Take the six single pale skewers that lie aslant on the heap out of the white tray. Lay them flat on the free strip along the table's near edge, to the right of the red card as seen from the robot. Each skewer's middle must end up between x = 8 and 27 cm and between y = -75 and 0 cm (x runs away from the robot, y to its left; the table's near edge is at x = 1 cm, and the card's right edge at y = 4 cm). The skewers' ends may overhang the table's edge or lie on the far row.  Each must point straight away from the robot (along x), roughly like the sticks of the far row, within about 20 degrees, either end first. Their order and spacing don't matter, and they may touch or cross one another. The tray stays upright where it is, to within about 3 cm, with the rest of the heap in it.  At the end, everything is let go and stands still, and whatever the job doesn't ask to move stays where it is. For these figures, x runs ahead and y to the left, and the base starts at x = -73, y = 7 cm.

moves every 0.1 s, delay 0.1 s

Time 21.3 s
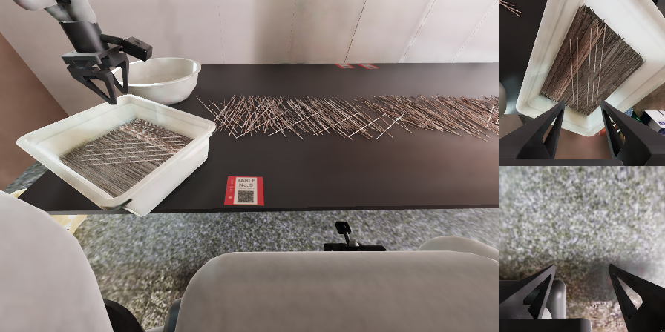C546 R589687311500593537600500501089e578606220 L424547353499600500507500400059e421505261

hold
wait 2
L499512495
L498523490
L498531487
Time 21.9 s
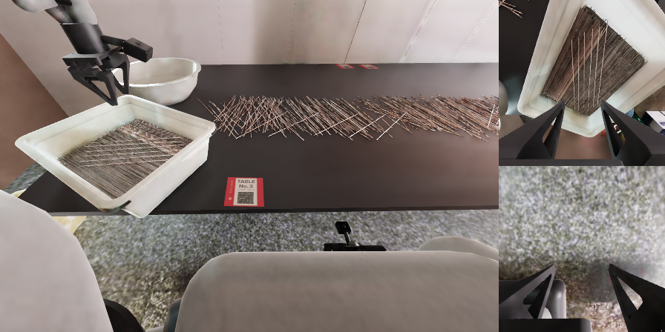C546 R589687310500593537600500501089e578606219 L424550351499600500506500400059e420505259

L496533487
L497531488
L497530487
L497528488
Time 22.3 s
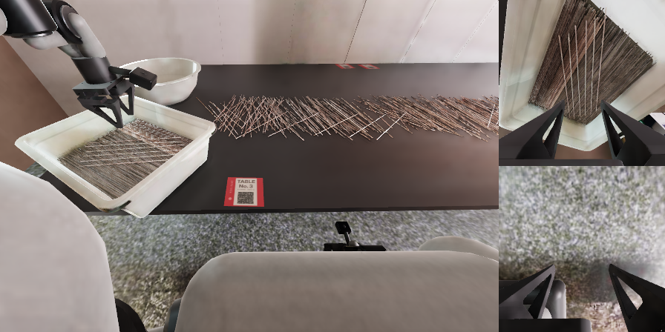C546 R589687310500593537600500501089e578606219 L423562346499600500505500400059e419506255

L497524490
L498519492
L500511495
L500510496
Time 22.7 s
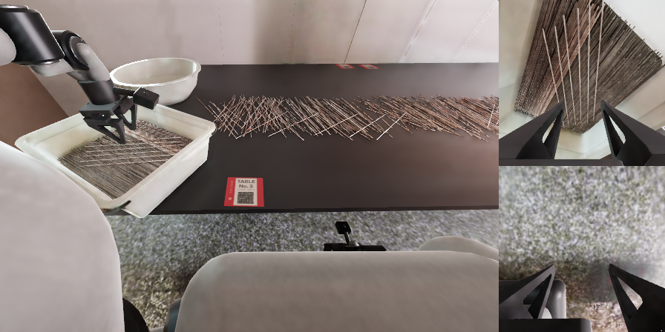C546 R589687310500593537600500501089e578606219 L422569343499600499505499400059e418506252

L499511496
L499512494e503497497
L500511495e503497497
L499503501
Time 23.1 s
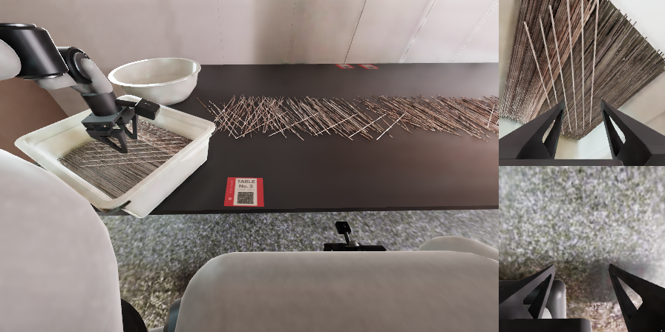C546 R589687310500593537600500501089e578606219 L421576339500600497508497400059e418506251

L502499504503501501500
L502504500
L501504499
L501504499
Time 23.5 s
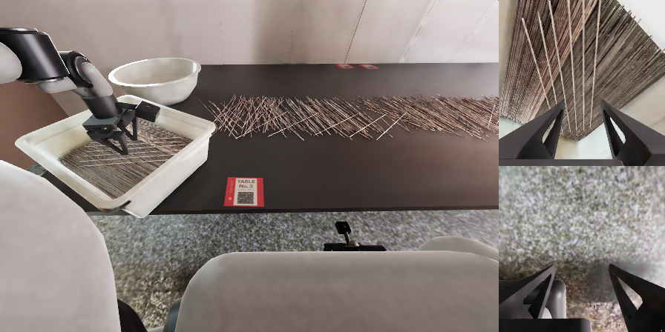C546 R589687310500593537600500501089e578606219 L422576340500600499506499400059e419506251

L500502500
hold
hold
L500511500
L500520498501499500500
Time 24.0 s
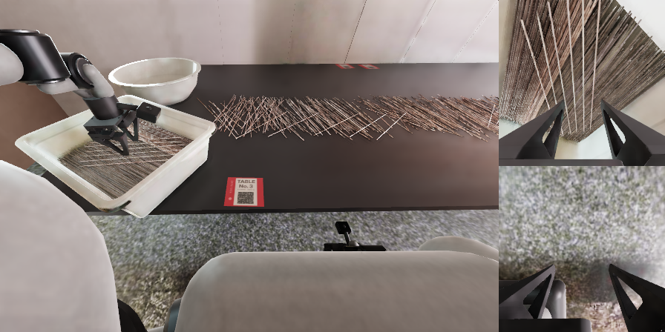C546 R589687310500593537600500501089e578606219 L422576341500600501506501400059e419506251

L500522497
L499517498
L499510500
L499509500
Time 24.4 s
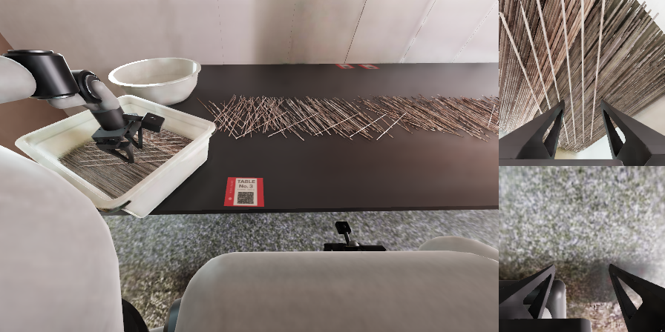C546 R589687310500593537600500501089e578606219 L422583340500600501507501400059e418507252

L499508500
L499507500
L498504500500500501491
L499503500500500501491
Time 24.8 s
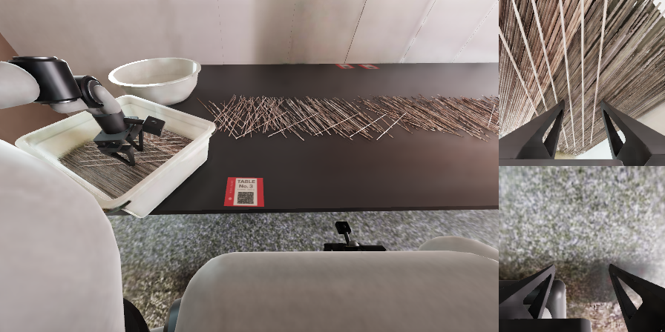C546 R589687310500593537600500501089e578606219 L422585340500600501507501400055e418508252

L499502500500500500482
L499502500500500500482
L499502500500500500482
L500501500500500500482
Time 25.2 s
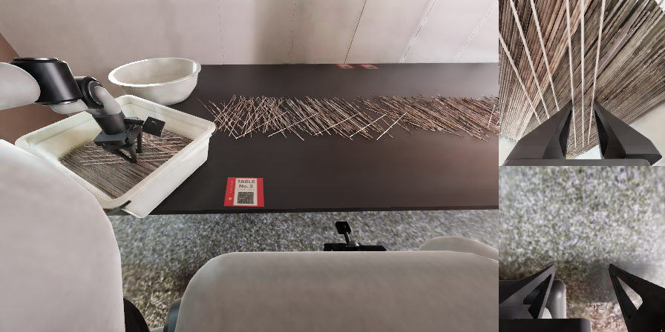C546 R589687310500593537600500501089e578606219 L422585340500600501507501400024e418508252

L500501500499500500482
L499501500500500500487
L500500500500500500491
L500500500500500500494
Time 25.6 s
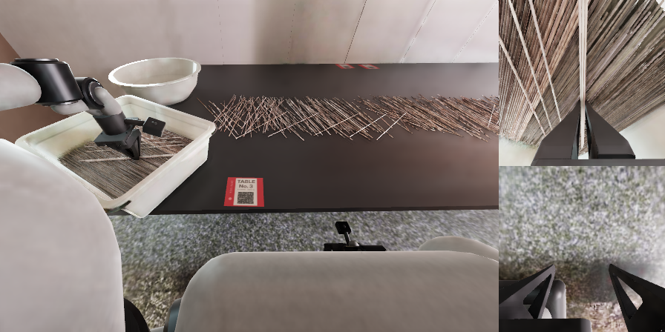C546 R589687310500593537600500501089e578606219 L422585340500600501507501400006e418508252

L500500500500500500495
L500500500500500500495
L500493500
L500486500
L500468499
L501450502
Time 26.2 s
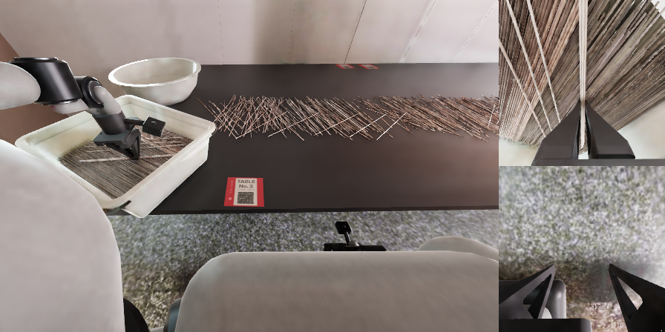C546 R589687310500593537600500501089e578606219 L422582339500600498507498400006e418507251

L500440503
L501443501
L500467499
L499487500
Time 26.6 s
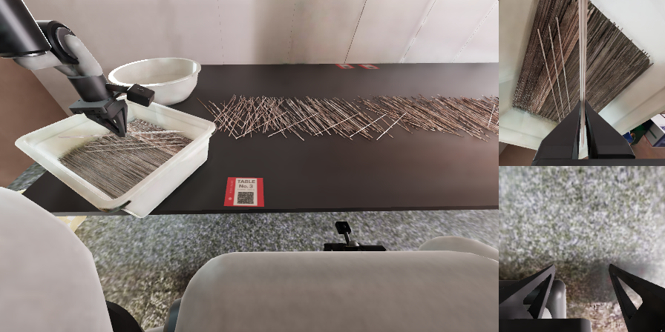C546 R589687310500593537600500501089e578606219 L422561340499600502506502400006e419503249

hold
hold
hold
hold
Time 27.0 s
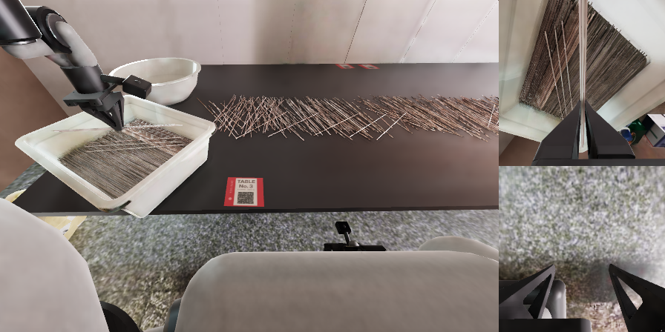C546 R589687310500593537600500501089e578606219 L422561340499600501506501400006e420503248

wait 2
L515500500499503500495
L529500499499506500495
L539501499499511500495
L542499501500514500495
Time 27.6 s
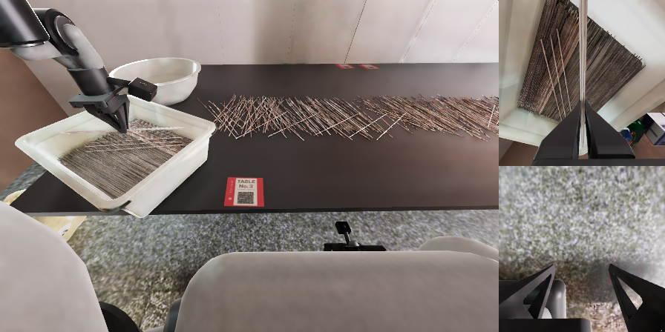C546 R589687310500593537600500501089e578606219 L429562339499600499500499400006e420503248

L540498501501514500495
L540499500501514500495
L540499501501514501495
L540499501501515501495
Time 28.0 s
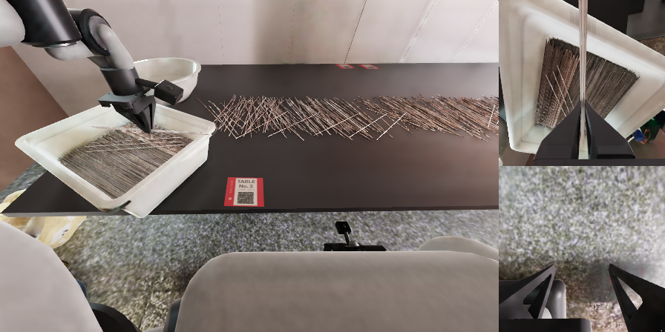C546 R589687310500593537600500501089e578606219 L444562339500600499482499402006e420503251

L541499501501515500495
L539499501501515500495
L539498501501515501495
L539497501501515501495
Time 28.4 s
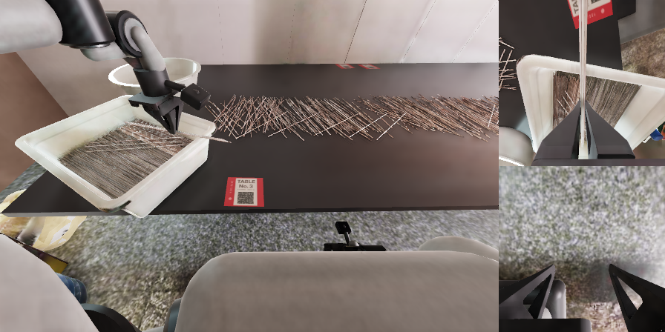C546 R589687310500593537600500501089e578606219 L459562338500600499463499407006e421503256

L540497501501515501495
L540497501502515501495
L540496501502515500495e510496517
L540496501502515500495e512496518
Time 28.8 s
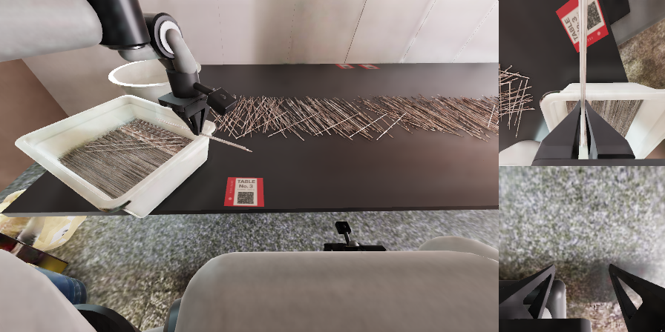C546 R589687310500593537600500501089e578606219 L474562338499600498445498416006e423504263

L539496502502514500495
L540498502502514500495
L537499502502514500495
L535499503502514500495
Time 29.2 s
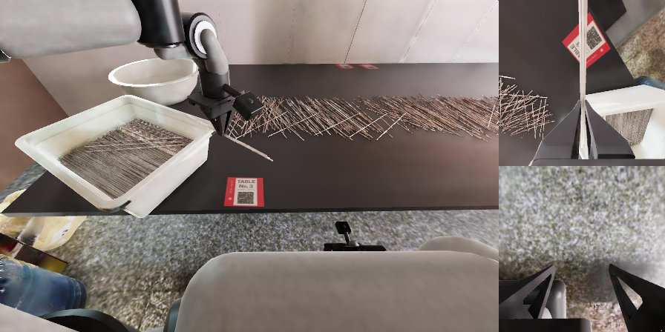C546 R589687310500593537600500501089e578606219 L490562337499600499429499430006e428504271

L533501503501514500495
L532504501501514500495e516498518
L532507501501514500495e517497517
L533508501502514500495
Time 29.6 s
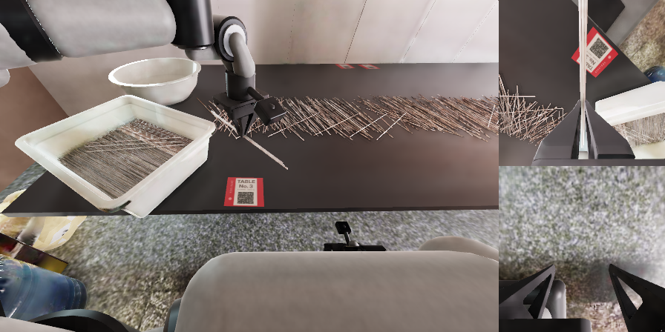C546 R589687310500593537600500501089e578606219 L500565337498600498418498442006e432505278

L534509501502514499495
L531512501502514499495
L529516502501514499495
L529517501501514499495e519504518
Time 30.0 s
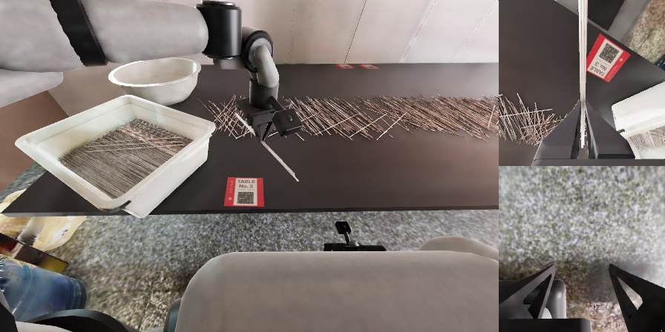C546 R589687310500593537600500501089e578606219 L511569337498600500409498459006e438507285

L529519500501514499495e520503517
L527520501502514500495
L530521501502514499495
L530525499500514498495
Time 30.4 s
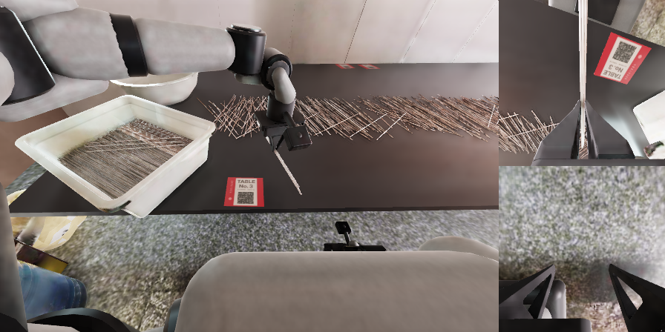C546 R589687310500593537600500501089e578606219 L521578338498600501403498477006e445510292

L528526498500514499495
L524523499500513499495e521510514
L517514498500509499495e516503508
L512511500501506499495
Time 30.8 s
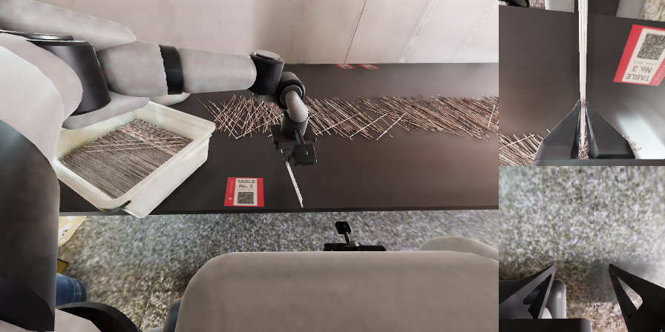C546 R589687310500593537600500501089e578606219 L528588337498600498400498493006e451516298

L512511502502506499495
L512511501501506499495
L509512499500504499495
L506510499
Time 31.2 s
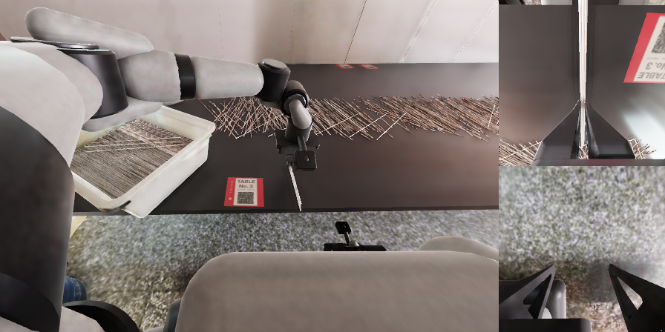C546 R589687310500593537600500501089e578606219 L531591338499600500400499499006e454518300

L504509500
L504508501
L504508501
L505508500
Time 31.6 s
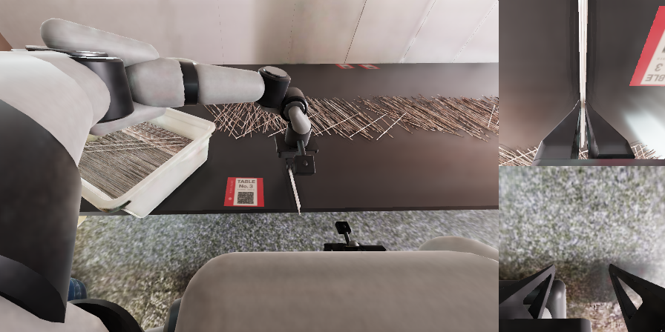C546 R589687310500593537600500501089e578606219 L531594338499600500400499500006e454520300

L505506500
L504503500
L504501501
L504500501
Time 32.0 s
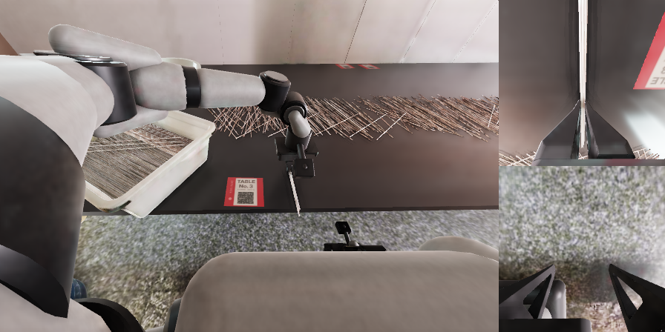C546 R589687310500593537600500501089e578606219 L532596337499600499400499500006e455521301

L504500501
L504500501
L502500501
hold
hold
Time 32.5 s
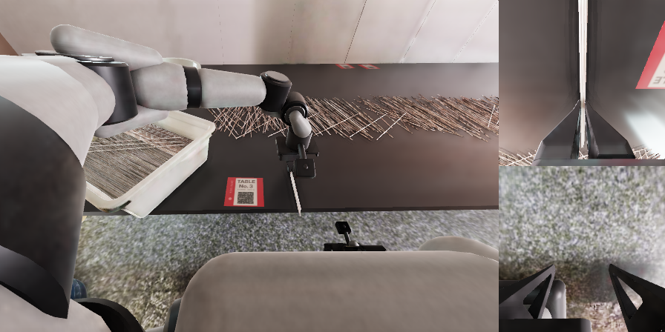C546 R589687310500593537600500501089e578606219 L532596338499600500400499500006e455521301

hold
L501500500500500500517
L501500500500500500517
L500500500500500500513
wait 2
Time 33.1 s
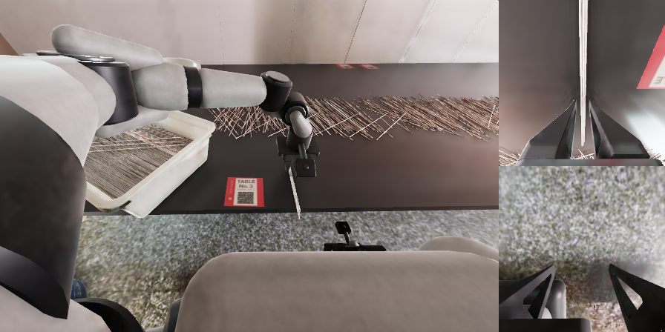C546 R589687310500593537600500501089e578606219 L533596337499600500400499501021e455520301

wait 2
L498489500
L497477500
L492472501501497500537
L489472502502494500537
L476470503500490500523
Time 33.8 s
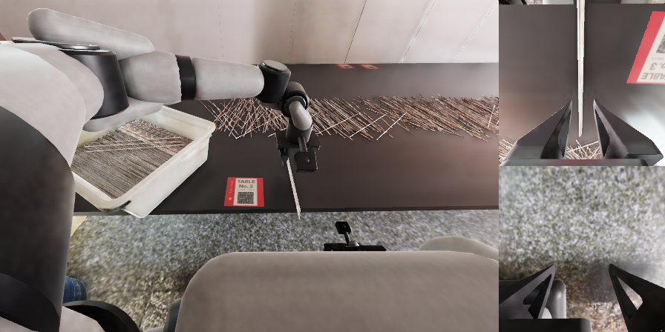C546 R589687310500593537600500501089e578606219 L530589338500600501400500496053e452516298

L466465504500488500505
L458459508501487500500
L456458506501488501500
L458461506501488501500e482474470
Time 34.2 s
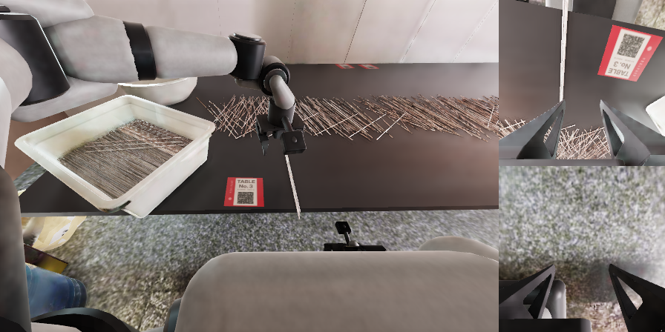C546 R589687310500593537600500501089e578606219 L515575340500600500402500478057e444508289

L462466504501488500500e486477471
L468475502500488500500
L471483502499487501500
L472489501499487501500
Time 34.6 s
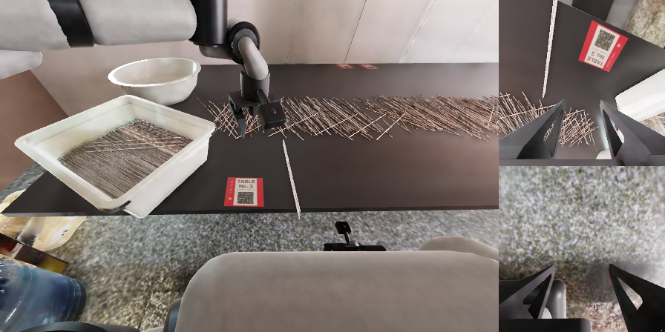C546 R589687310500593537600500501089e578606219 L502564342500600501408500462057e438501279

L470490501500488500500
L469490502500488500500
L470492500499488500500e495491482
L469496500499488501500e495492482
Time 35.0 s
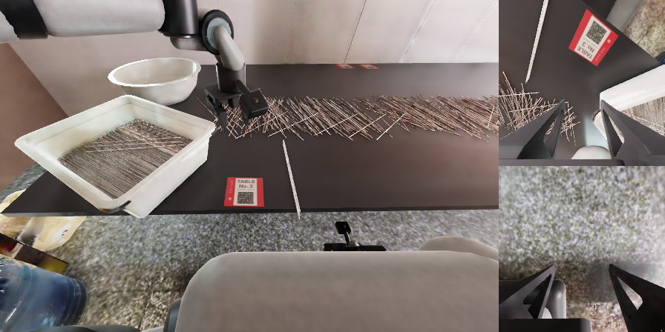C546 R589687310500593537600500501089e578606219 L490562342500600500415500447057e434499273

L467495504500487500500
L466495505501487499500
L464498504500486500500
L465498504500486500500
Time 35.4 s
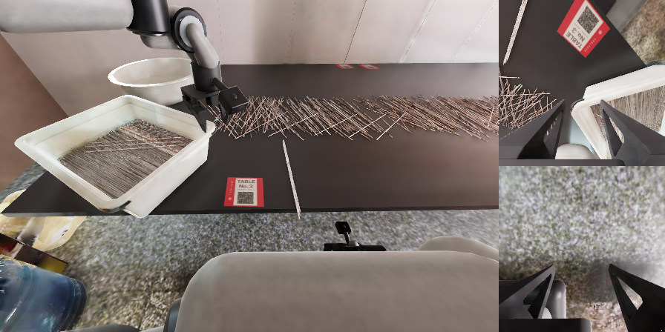C546 R589687310500593537600500501089e578606219 L476562344499600500427499432057e432497267

L466497503500487499500
L465497502500487499500
L464498503500487499500
L465499503499487499500
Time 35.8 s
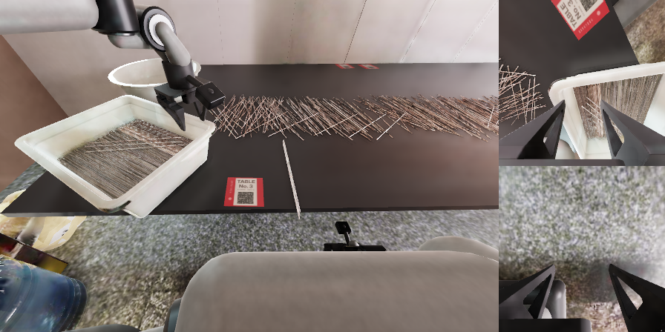C546 R589687310500593537600500501089e578606219 L462561346499600501440500420057e429498263

L465499503499487500500
L465500502499487500500
L464500501499487500500
L464501501499487499500
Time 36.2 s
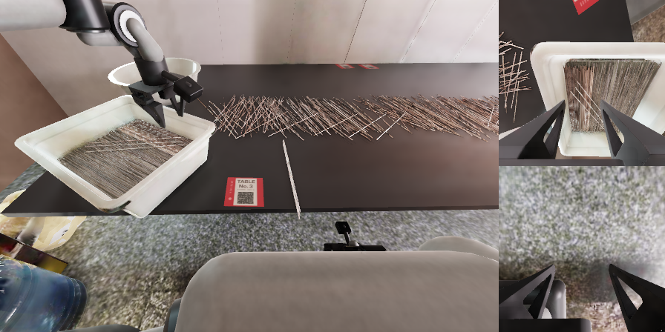C546 R589687310500593537600500501089e578606219 L449560349499600502455501410057e428498260

L464501501498487499500
L466501501498487499500
L468500502499487499500
L471499503500488499500
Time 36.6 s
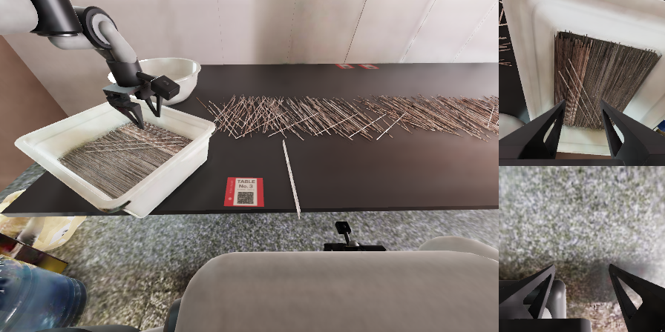C546 R589687310500593537600500501089e578606219 L434562350499600500473500404057e426499259

L472501503500488499500
L475505502500487499500
L477507502500487499500
L479510503500488499500e502501505
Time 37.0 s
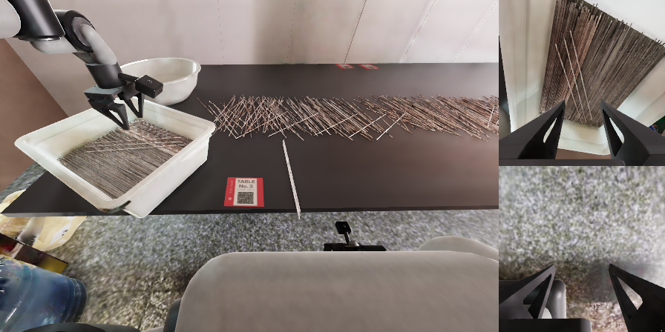C546 R589687310500593537600500501089e578606219 L423564351498600500490500400057e426500260

L479513503500488499500e502502506
L482516503500490499500
L489514505501494499500
L491513503500496499500
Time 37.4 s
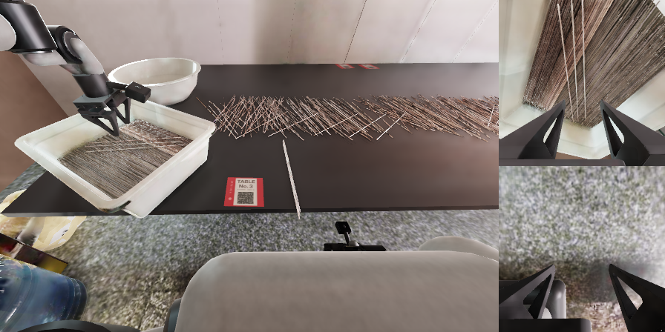C546 R589687310500593537600500501089e578606219 L413570351499600500506500400057e426502262

L493510503
L494508503
L496506504
L498504504
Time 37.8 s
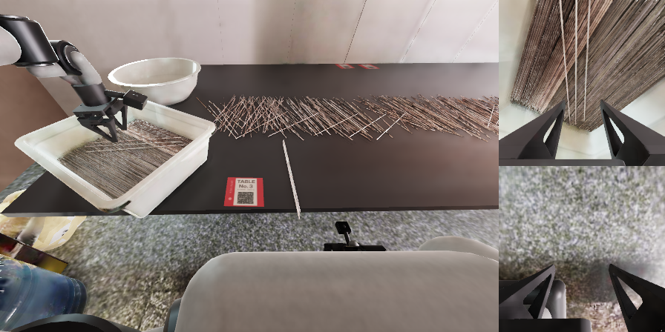C546 R589687310500593537600500501089e578606219 L409574351499600499509499400057e425504264

L499503504
L498503504
L498503504
L498503504
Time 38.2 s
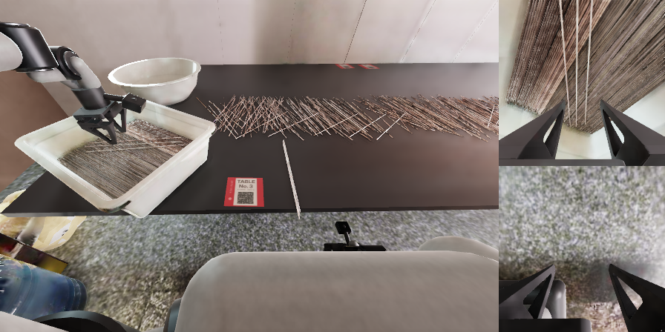C546 R589687310500593537600500501089e578606219 L408576351499600499509499400057e425505264

L501501503
L502499503
L503498503
L503498503
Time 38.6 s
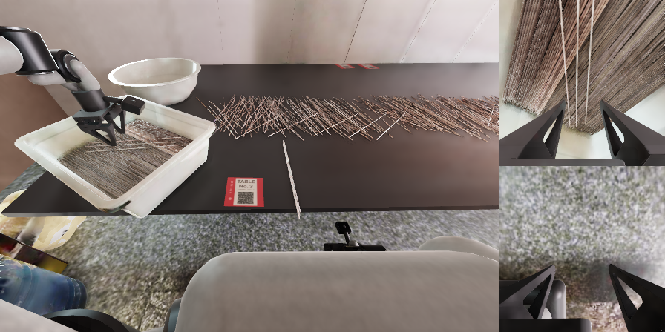C546 R589687310500593537600500501089e578606219 L407577352499600499509499400057e425505265

L503498503
L503497503
L502498502
L501499501
hold
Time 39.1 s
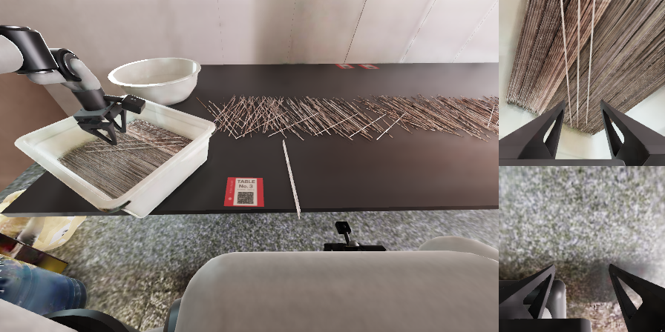C546 R589687310500593537600500501089e578606219 L408576352500600500508500400057e425506266

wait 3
L495509504500501500500
L490517508500502500500
L493520504
L499518499
